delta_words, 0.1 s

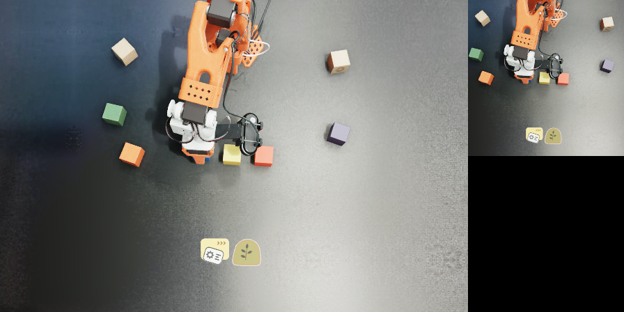R -53 682 163, -1 100 -4, 9 4 99, 28. Camera 705, 0 98 22, 100 0 0

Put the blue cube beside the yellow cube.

R right 2 down 3 tipaway 0 open 14
